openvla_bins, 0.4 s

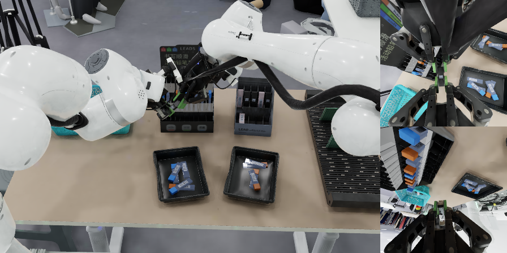R -29 -73 1276, -53 68 51, 46 73 -50, 15. L -66 -51 1274, 44 29 85, 46 74 -49, 15. Camera 968, 0 -74 -68

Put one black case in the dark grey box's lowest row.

128 128 128 128 128 128 1 128 128 128 128 128 128 93
